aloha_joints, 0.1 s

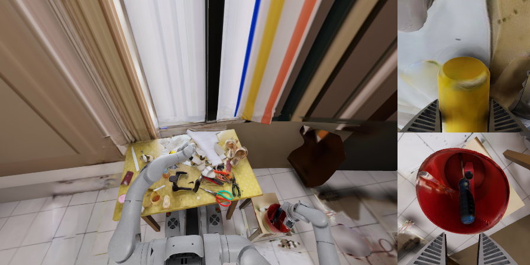R joints -157 -49 78 -113 -50 62 55, 220 -642 3, 29 -24 -93, 64 77 0, 45. L joints -20 -3 134 -62 -16 34 -61, 707 113 34, 44 37 -82, -82 54 -19, 66. Camera -77 -61 1121, 69 -3 -72, -6 -100 -3
[-0.342, -0.052, 2.339, -1.088, -0.274, 0.591, -1.059, 0.55, -2.747, -0.855, 1.359, -1.972, -0.873, 1.088, 0.965, 0.37]

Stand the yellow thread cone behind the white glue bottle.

[-0.268, -0.193, 2.390, -0.923, -0.235, 0.623, -1.139, 0.56, -2.747, -0.855, 1.359, -1.972, -0.873, 1.088, 0.965, 0.38]
